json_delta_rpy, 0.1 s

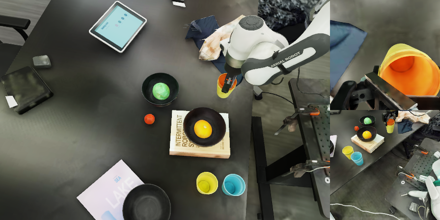R 522 -175 106, -1 0 -100, 32 95 0, 80. Camera 749 396 976, 3 -44 -90, -100 -7 0

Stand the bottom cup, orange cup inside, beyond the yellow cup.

{"arm": {"position": {"x": 0.6, "y": 1.7, "z": 13.3}, "grip": 0.44}}
